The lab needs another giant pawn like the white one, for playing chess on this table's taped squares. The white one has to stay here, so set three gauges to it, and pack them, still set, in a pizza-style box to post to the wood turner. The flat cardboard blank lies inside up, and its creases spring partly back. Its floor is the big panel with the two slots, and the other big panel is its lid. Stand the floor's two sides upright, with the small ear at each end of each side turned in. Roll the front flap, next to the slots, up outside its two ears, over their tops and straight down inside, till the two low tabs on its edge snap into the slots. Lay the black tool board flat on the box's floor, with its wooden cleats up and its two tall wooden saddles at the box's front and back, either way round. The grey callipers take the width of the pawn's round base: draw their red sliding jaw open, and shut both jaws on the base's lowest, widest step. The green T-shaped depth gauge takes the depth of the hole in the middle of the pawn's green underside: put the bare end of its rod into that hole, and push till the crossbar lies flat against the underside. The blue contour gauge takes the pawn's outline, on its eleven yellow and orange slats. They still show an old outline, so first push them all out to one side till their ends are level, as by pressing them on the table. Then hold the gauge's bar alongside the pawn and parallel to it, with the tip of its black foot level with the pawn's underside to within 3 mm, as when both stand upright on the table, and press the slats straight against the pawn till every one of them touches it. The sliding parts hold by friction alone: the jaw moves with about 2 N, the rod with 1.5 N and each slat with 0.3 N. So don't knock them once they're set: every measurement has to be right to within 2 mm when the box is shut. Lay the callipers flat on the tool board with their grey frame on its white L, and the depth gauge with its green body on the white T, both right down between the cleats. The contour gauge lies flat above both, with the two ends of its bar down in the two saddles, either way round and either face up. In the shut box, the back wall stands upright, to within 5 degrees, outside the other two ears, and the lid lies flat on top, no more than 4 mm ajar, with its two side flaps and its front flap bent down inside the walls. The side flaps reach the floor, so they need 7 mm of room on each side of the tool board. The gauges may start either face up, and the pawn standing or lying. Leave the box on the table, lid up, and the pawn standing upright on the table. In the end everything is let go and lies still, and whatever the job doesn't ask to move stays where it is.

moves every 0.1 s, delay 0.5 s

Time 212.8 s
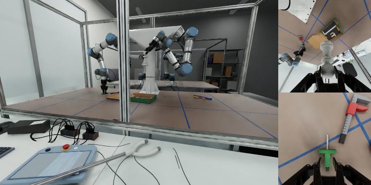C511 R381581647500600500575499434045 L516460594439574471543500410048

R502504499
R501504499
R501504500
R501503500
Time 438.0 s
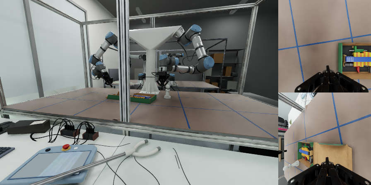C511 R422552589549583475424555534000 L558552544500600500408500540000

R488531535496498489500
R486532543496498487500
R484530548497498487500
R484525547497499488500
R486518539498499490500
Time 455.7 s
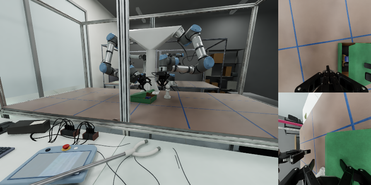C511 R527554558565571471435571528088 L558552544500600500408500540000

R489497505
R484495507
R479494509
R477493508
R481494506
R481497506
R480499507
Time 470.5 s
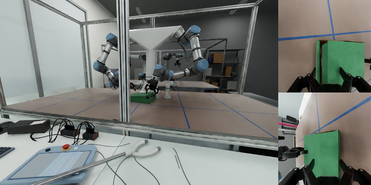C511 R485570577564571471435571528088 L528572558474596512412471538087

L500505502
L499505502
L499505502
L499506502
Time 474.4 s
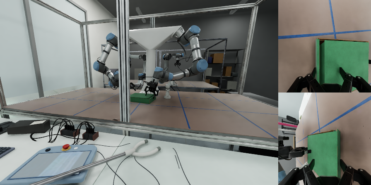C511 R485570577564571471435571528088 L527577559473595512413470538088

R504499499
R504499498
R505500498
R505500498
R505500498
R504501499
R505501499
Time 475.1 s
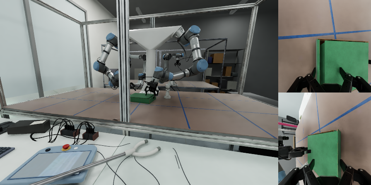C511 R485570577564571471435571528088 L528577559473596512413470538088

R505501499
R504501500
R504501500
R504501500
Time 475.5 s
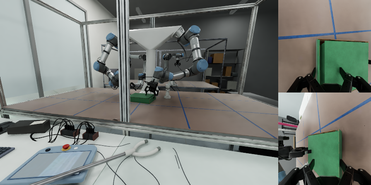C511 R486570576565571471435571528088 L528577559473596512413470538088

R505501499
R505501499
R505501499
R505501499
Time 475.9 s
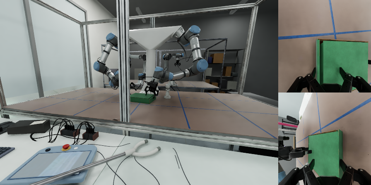C511 R487569576564571471435571528088 L528577559473596512413470538088

R505501500
R505501500
R505501500
R505501500
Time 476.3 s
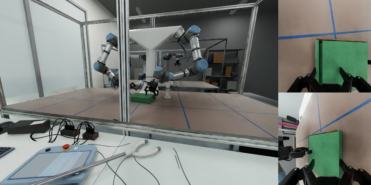C511 R488569575564571471435571528088 L528577559473596512413470538088

R505501500
R505501500
R505501500
R505501500
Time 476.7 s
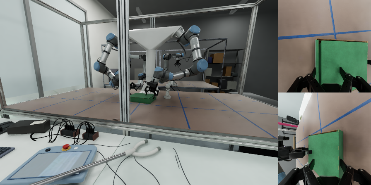C511 R488569575564571471435571528088 L528577559473596512412470538088

R505501499
R505501500
R505501499
R500500500
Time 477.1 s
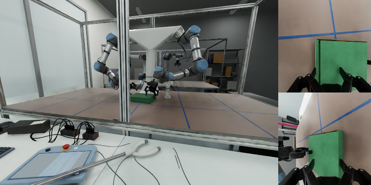C511 R489569575564571471435571528088 L528577558473596512412470538088

hold
hold
R498499501
R498499501
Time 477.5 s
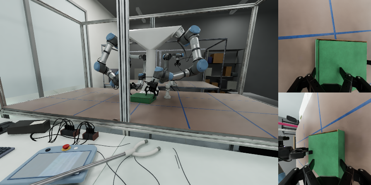C511 R490569574564571471435571528088 L528577558473596512412470538088

R498499501 L501500500
R498499501
L502500499
L503500499
L502500499
L502500499
hold
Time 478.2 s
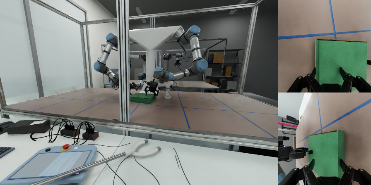C511 R489569574564571471435571528088 L528577559473596512412470538088

hold
hold
hold
hold
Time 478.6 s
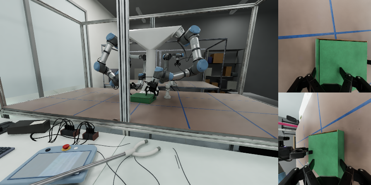C511 R489569575564571471435571528088 L528577559473596512413470538088

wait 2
L500501499
hold
L500503500
L500503500
L500504500
L500504500
L500503501
L500503501
L499503501
L499504502
L499504502
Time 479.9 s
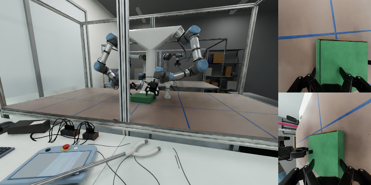C511 R489569575564571471435571528088 L529577558473596512413470538088

L500500500
hold
L501499500
L501498500
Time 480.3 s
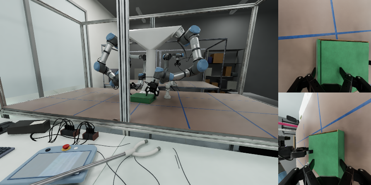C511 R489569575564571471435571528088 L529578558473596512413470538088

L500497500
L500497500
L499498501
hold
hold
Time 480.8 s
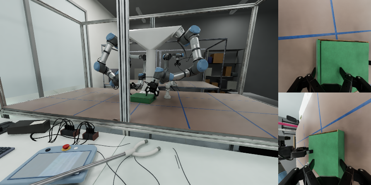C511 R489569575564571471435571528088 L529578558473595512413470538088

hold
R497499501 L501498500
R495498503 L503496499
R488481506 L507477497
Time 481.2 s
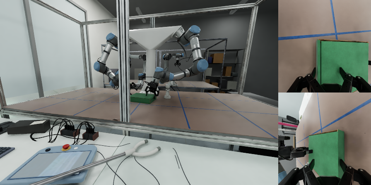C511 R489569575564571471435571528088 L529577558473596512412470538088

R482465508 L512458495
R477450510 L515442493
R474441511 L517431493
R473436512 L517425492
R472433513 L518423492
R479449510 L514441494
R485464507 L510460496
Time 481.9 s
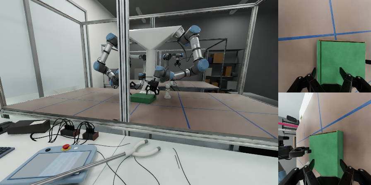C511 R487566576564571471435571528088 L530573557473595512413470538088

R491480504 L506477498
R495490502 L504489499
R498495501 L502496499
R499497501
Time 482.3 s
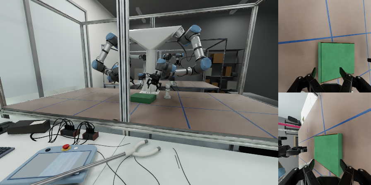C511 R481551578564571471435571528088 L533555556473595512413470538088

L500504500
L499505500
L499505500
L499504500
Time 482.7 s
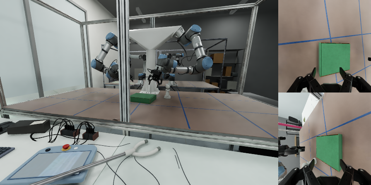C511 R478545579564571471435571528088 L536547555473595512413470538088

L499503501
L499502502
hold
hold
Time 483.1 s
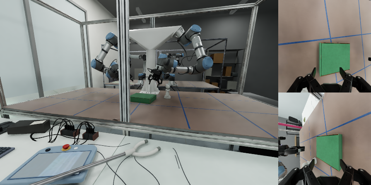C511 R478544580564571471435571528088 L536546555473595512413470538088

hold
L499498500
L499498500
L500498500
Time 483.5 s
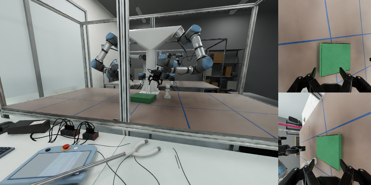C511 R478544580564571471435571528088 L536548555473596512412470538088

hold
hold
hold
hold
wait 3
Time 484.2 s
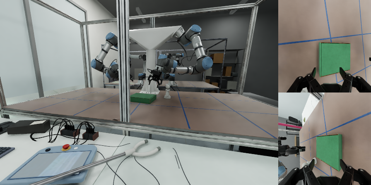C511 R478544580564571471435571528088 L535548555473596512413470538088

hold
hold
hold
hold
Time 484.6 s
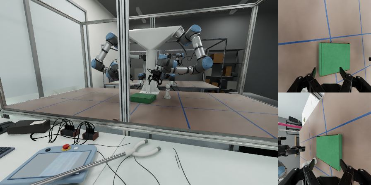C511 R478544580564571471435571528088 L535547555473595512413470538088

hold
hold
hold
hold
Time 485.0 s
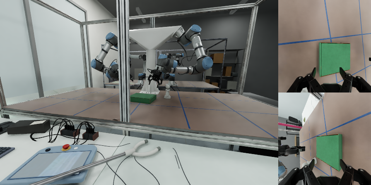C511 R478544580564571471435571528088 L536547555473596512413470538088

hold
hold
hold
hold
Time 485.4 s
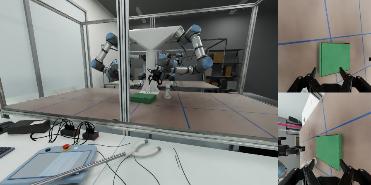C511 R478544580564571471435571528088 L536547555473596512413470538088

done
